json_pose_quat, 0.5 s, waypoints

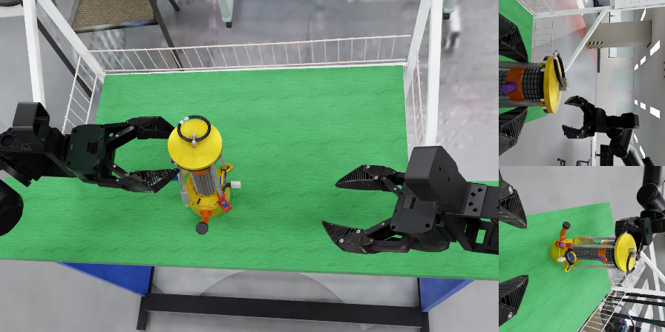R 383 -185 202, 23 82 -52, 95 -29 -5, 60. L 448 44 224, 8 -99 -10, -100 -8 1, 57. Camera 160 -200 874, 38 19 -91, 10 -98 -16
{"right": {"position": [0.383, -0.185, 0.202], "rotation": [0.308, -0.708, -0.509, -0.380], "gripper": 0.060}, "left": {"position": [0.448, 0.044, 0.224], "rotation": [0.458, 0.547, -0.501, 0.490], "gripper": 0.057}}

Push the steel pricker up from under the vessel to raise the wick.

{"right": {"position": [0.378, -0.199, 0.196], "rotation": [0.262, -0.722, -0.537, -0.349]}, "left": {"position": [0.448, 0.042, 0.229], "rotation": [0.461, 0.544, -0.499, 0.492], "gripper": 0.016}}
